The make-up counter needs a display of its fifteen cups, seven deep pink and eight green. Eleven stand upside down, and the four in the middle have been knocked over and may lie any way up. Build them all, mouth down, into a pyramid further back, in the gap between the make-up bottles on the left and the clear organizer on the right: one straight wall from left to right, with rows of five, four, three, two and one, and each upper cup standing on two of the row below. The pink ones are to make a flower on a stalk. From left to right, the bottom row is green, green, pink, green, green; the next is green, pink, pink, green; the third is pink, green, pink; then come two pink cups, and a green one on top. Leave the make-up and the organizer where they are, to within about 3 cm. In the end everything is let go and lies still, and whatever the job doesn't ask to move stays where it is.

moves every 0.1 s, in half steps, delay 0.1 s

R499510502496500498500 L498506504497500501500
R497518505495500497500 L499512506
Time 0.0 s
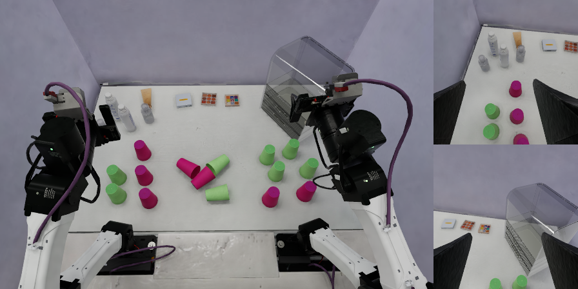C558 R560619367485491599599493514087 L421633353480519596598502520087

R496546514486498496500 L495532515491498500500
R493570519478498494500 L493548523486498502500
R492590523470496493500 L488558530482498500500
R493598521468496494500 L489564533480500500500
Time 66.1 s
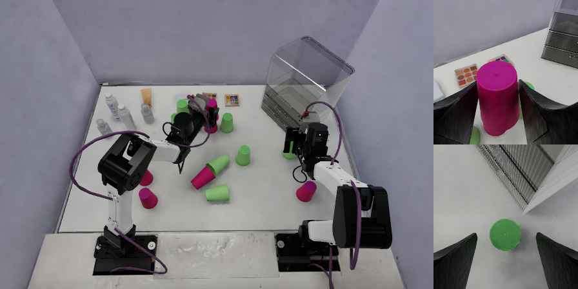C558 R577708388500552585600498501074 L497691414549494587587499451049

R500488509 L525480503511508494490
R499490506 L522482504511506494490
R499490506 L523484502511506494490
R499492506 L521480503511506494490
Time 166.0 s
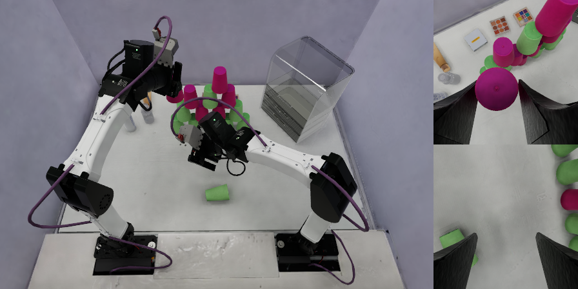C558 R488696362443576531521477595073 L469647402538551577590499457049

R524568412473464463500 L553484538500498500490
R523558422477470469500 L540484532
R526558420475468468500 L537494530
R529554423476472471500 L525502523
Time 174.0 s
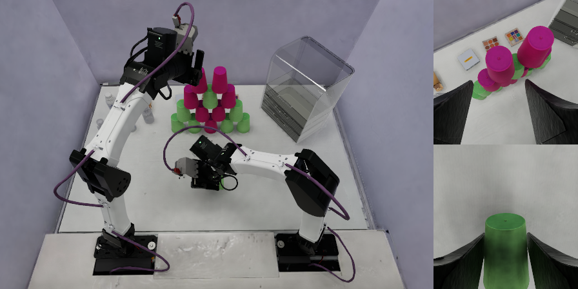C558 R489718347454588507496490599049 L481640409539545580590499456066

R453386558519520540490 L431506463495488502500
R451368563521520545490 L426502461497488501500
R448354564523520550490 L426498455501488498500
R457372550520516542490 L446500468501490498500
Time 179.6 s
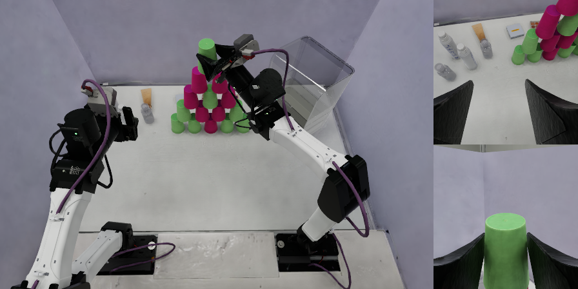C558 R493612398435456563572494570049 L434648367513527595599499487066

R525482540508518517490
R524494542505518513490
R523500540504516511490
R523504540504516511490
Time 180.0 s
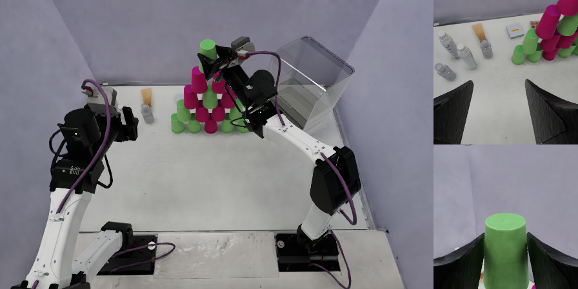C558 R493619406441457569577497564049 L434648367513527595599499487066

R522504534503514508490
R520502529503514508490
R518498522504512506490
R518494517504512506490
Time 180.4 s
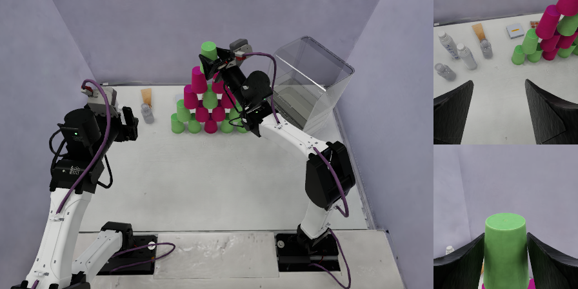C558 R494623410444459572579498561049 L434648367513527595599499487066

R517494517505510504490
R517496517505510504490
R517494515505510504490
R517494515505510504490
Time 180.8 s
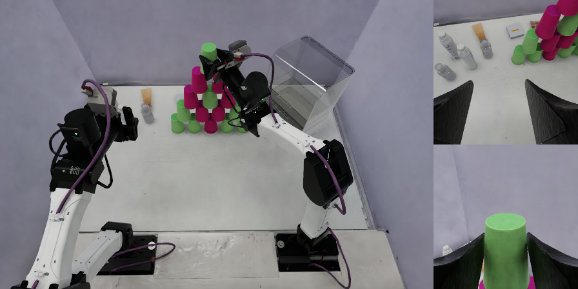C558 R494626412445460573580499559049 L434648367513527595599499487066

R518494513505510503490
R518494513505510503490
R517492510505508503490
R516488508507508503490
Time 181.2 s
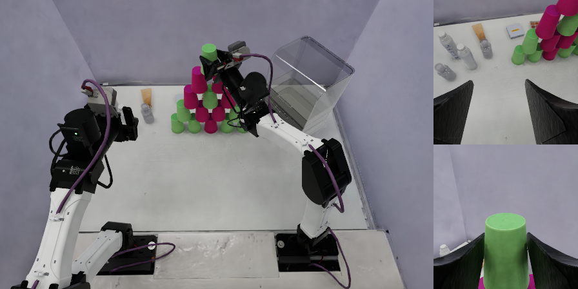C558 R494628414446461575581499558049 L434648367513527595599499487066

R517486506507506503490
R515484505506506505490
R515484505506506505490
R515482505506506505490
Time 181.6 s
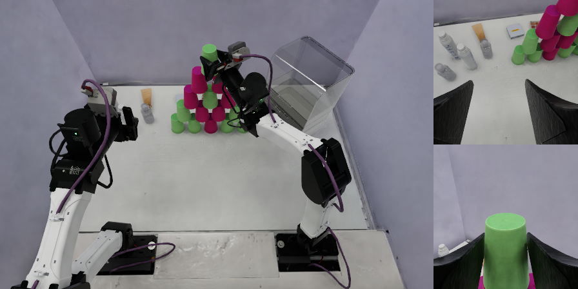C558 R494628414447461575582499558049 L434648367513527596599499487066

R514484504505506503490
R510488502505504503490
R506492501
R501494498
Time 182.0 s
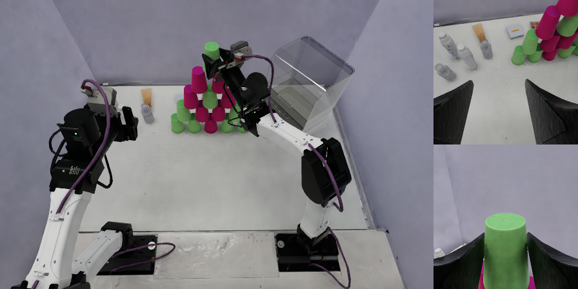C558 R496626415449458575583499556049 L434648367513526596599499487066

R500500500
hold
R497504501
hold
R497504501
hold
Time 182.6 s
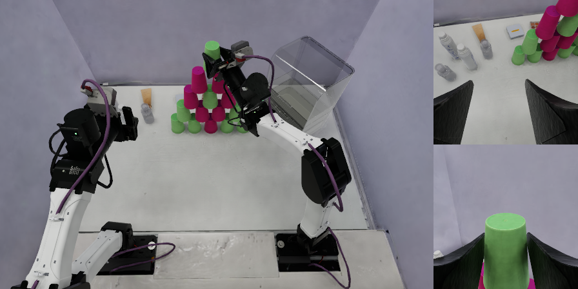C558 R496626415450457575583499555049 L434648367513526596599499487066

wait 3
R492502507
R488502516
R483504523498500499490
R482496525
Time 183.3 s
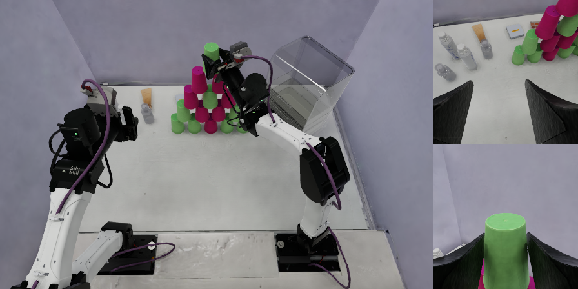C558 R495629416449459576583499555049 L434648367513526596599499487066

R485486517
R490484511
R494484504
R497486501
